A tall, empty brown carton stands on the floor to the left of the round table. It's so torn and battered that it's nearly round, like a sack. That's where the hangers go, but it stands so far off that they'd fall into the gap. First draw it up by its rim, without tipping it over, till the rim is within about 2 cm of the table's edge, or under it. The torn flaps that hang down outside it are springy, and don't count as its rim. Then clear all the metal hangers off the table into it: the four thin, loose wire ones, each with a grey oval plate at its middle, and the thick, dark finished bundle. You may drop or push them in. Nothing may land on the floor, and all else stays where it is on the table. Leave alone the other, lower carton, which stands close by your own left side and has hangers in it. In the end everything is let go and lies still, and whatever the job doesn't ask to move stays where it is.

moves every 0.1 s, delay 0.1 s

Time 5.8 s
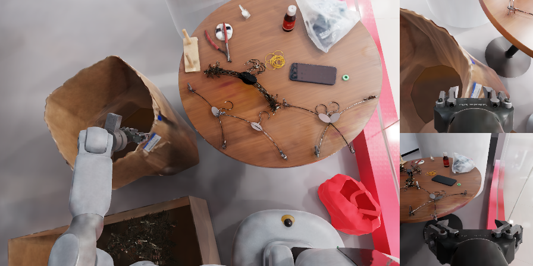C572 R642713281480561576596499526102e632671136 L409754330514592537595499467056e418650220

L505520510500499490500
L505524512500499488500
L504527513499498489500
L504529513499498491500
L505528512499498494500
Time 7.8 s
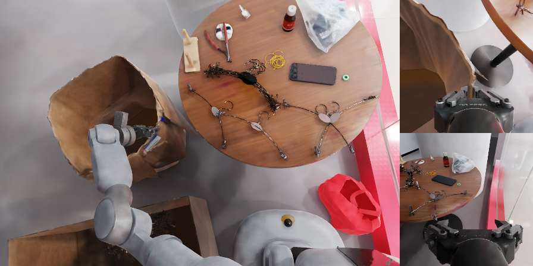C572 R642713281480561576596499526102e632671136 L418772339533587536593478469014e431668239

L535491497
L538493497
L539494497501501499490
L538493497e492494485
L533494498e492492489
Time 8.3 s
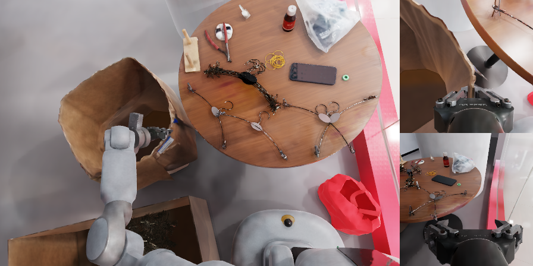C572 R642713281480561576596499526102e632671136 L434770336533587536593477471014e427667227

L527496497501501500490
L523499498
L519499499
L512499501
L510500502e496493502
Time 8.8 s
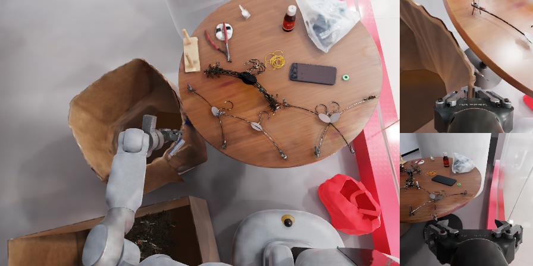C572 R642713281480561576596499526102e632671136 L445771334533587536593477470014e426666223

L510502503501499500490e496492503
L510502501
L508501501
L507501501
L508502501e497494502
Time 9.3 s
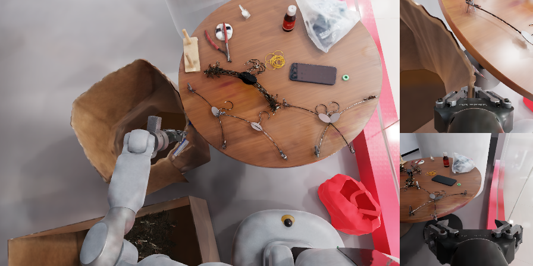C572 R642713281480561576596499526102e632671136 L448773333532587537593478471014e425665224

L509502501501500500490e497493503
L507501500
L504499502
L501498502
L501498503
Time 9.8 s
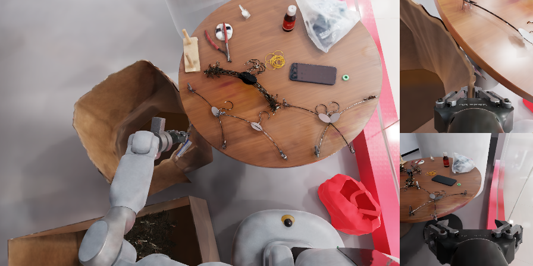C572 R642713281480561576596499526102e632671136 L451774333532587537593478471014e425664224

L501498503
L501498503
L501498503
L501499502
L500499502
L500499502
L500499502
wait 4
L500500500500500500517
L500500500500500500517
L498500499500500501515
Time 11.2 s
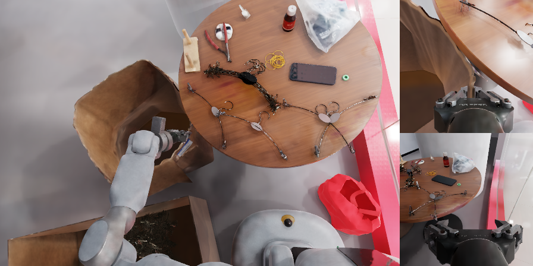C572 R642713281480561576596499526102e632671136 L452773334533586538593478471020e425664224

L496504496499499501505
L497504496
L496503497
L497502497
L496489496499497502500
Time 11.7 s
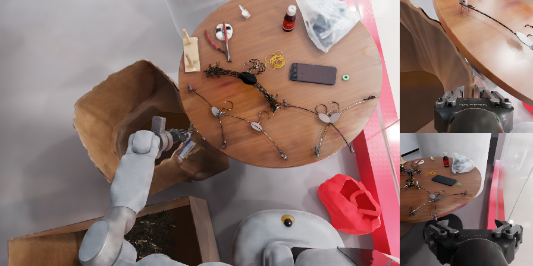C572 R642713281480561576596499526102e632671136 L452773334532587538593478471030e424662224

L494477495499495502500
L494457496500492502500
L495446494500490502500e478450486
L500438492500489503500e478436490
L503438489499488503500
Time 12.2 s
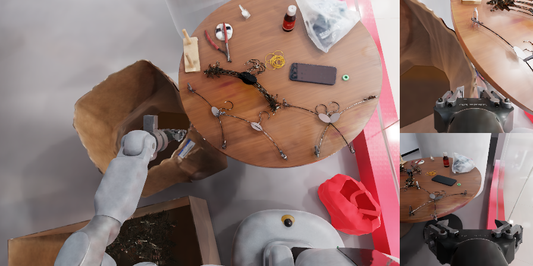C572 R642713281480561576596499526102e632671136 L446756331522589541597481488030e418650218

L530450486499486503506
L547458486499484504506
L571478481498486502505
L576489487499488502500
L584497488500488500500
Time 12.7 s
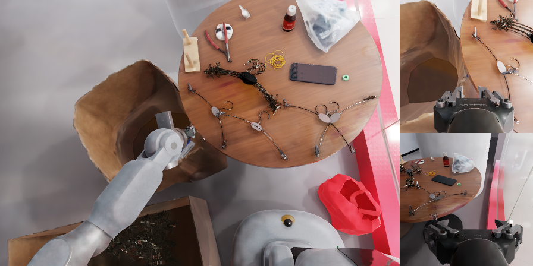C572 R642713281480561576596499526102e632671136 L460737325502591541598490518036e416638218

L579494491500487501500e534578524
L579496489499487500500e542570535
L577496490500488501500
L575497489500488502500
L575497489499487501500
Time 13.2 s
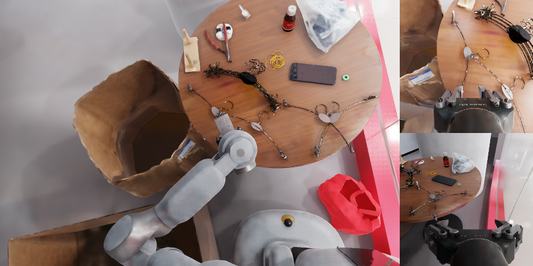C572 R642713281480561576596499526102e632671136 L497737320489591539591493541036e435673233

L565499490499484505500e541395649
L567504487498480508500e579390650
L547518496499481510500e585417618
L524529512502483513500e579447581
L498530521504489510500e548478537
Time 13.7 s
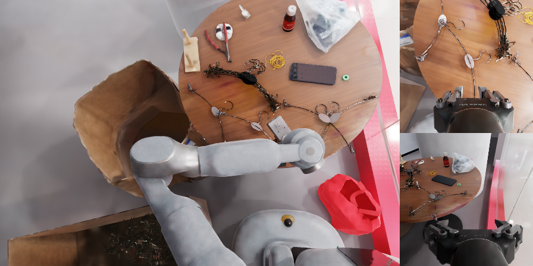C572 R642713281480561576596499526102e632671136 L529741314482593531581496558036e452652277

L491526516502496504500
L493514506
L498505500
hold
hold
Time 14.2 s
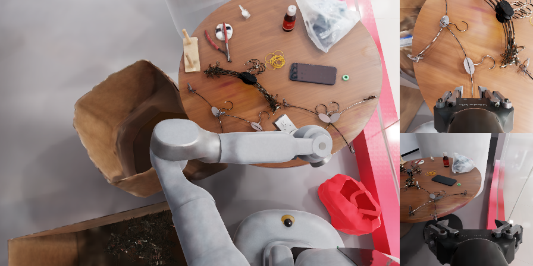C572 R642713281480561576596499526102e632671136 L527749319474591532577500564036e463648285

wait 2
L499510504500499500500
L496519509500497500500
L494520508499497500500
L495514506
L498507504500499500464
L498503502500499500464e502497502
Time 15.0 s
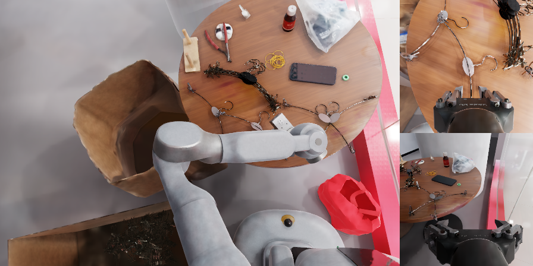C572 R642713281480561576596499526102e632671136 L526755323474591532576499565031e464651284

L497503499500499501475e501497502
L497502499500500501495
L499502499
L498502498
L498501498
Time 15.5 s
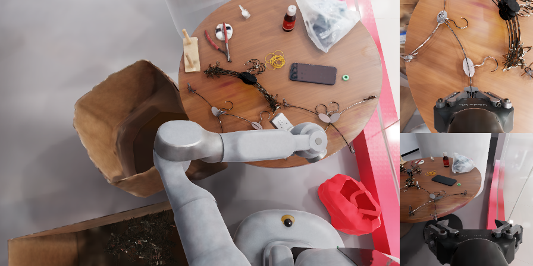C572 R642713281480561576596499526102e632671136 L526756323474591532575499566003e464650285

L497489497
L495477495
L496459497
L497449496
L499456497
L501467498e495472504
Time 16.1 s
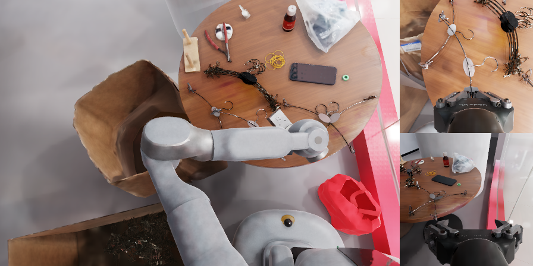C572 R642713281480561576596499526102e632671136 L522741320472591531575501566003e459643285

L501483499e499480504
L501491503
hold
L501498501
L502498502
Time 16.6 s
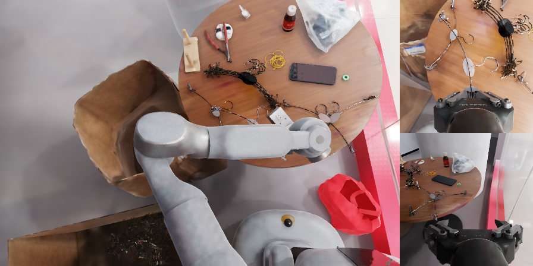C572 R642713281480561576596499526102e632671136 L522735319473591531575500566003e458636285

L502498502
L501498501
L501499501
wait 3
L489497503500501500499
L478495506500503500499
L461492509500505500499
L451490510500507500499
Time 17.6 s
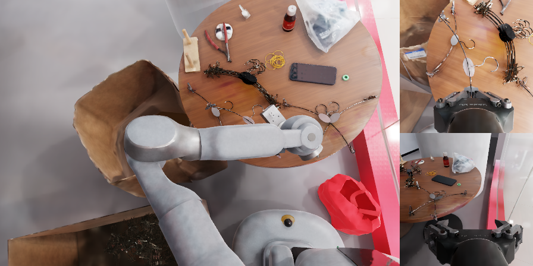C572 R642713281480561576596499526102e632671136 L516734322474591532577499563003e451634281

L441490512501508501499
L440490513501509501499e452480454
L437491512500508501499
L437491514500508500499
L436494514500508500499
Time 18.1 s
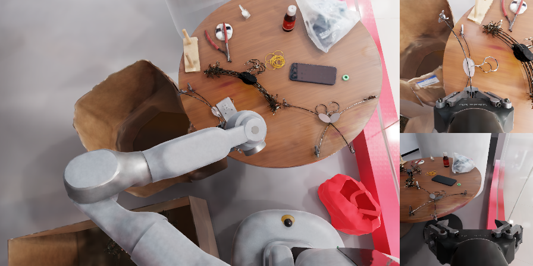C572 R642713281480561576596499526102e632671136 L487728329479591537586499551003e429626260

L434496516501508501499
L433499515501507501499
L432501514500506501499e483503456
L431504513500505501499e488504463
L431506512501504501499
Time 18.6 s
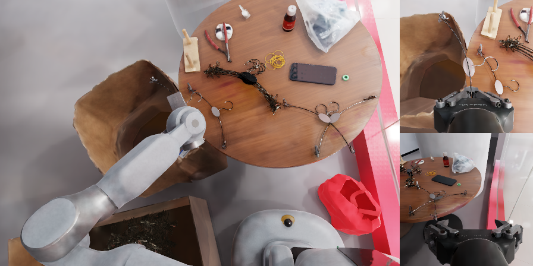C572 R642713281480561576596499526102e632671136 L456727336485590541593499536003e417624236

L430510509500502501499
L430514508500502501499
L429517506
L428519503499500501499
L429520504
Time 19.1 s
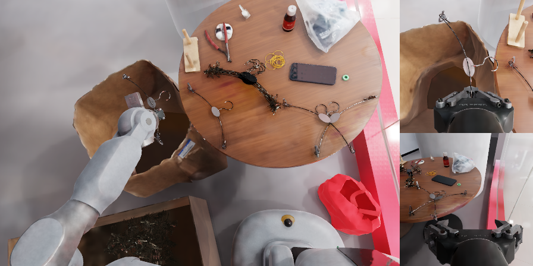C572 R642713281480561576596499526102e632671136 L424732341488589543595498530003e415624227

L428520504499500501499
L435518503
L439516502499500502499
L455512501499500501535
L466508500499500501535e503508508
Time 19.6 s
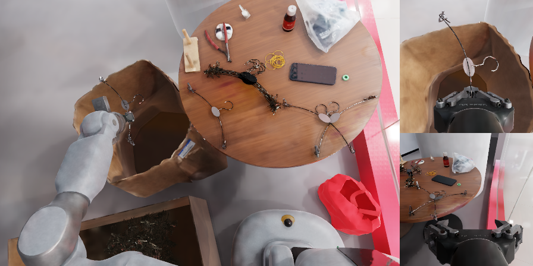C572 R642713281480561576596499526102e632671136 L395741343489590543596498528006e416625231

L482505499500500501527e501507503
L493503499500499501509
hold
hold
hold
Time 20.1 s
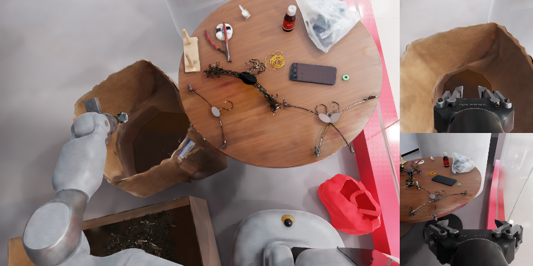C572 R642713281480561576596499526102e632671136 L388742343488589543596500528036e416627233

hold
hold
hold
hold
hold
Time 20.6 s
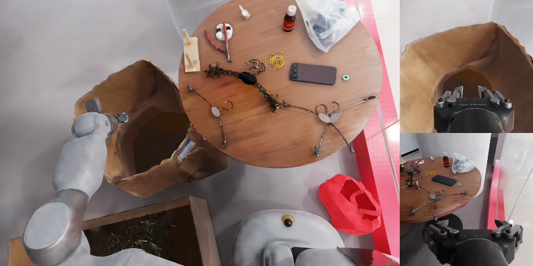C572 R642713281480561576596499526102e632671136 L388742343488590543596500528036e416627233

hold
L511498498
L522496497
L541493495
L552491493500500499500
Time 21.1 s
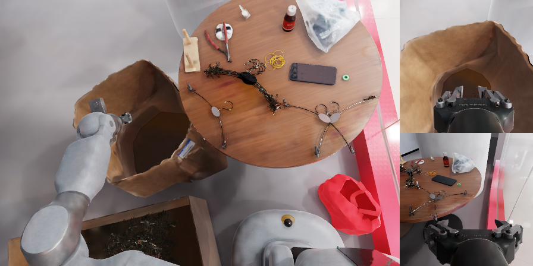C572 R642713281480561576596499526102e632671136 L394742342487590542596501529036e416627231

L565490491
L568489491499500499500
L570490490
L570490492
L569493490500501499500
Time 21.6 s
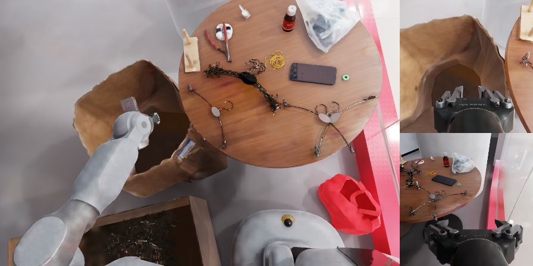C572 R642713281480561576596499526102e632671136 L423737338486590541595501531036e415625228

L570494490500500498500
L571496490
L569497490
L569499489499501500500e508516524
L568501488e511521527
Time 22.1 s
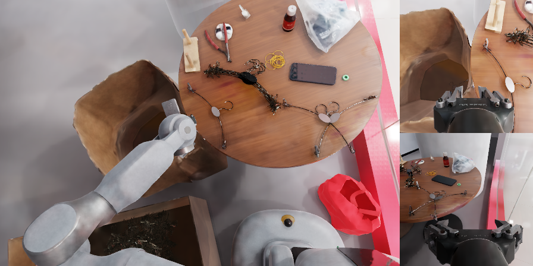C572 R642713281480561576596499526102e632671136 L456735333486590540595500532036e417628235

L566505491499500499500
L562510492
L544521501
L526532507500500499500
L504531510
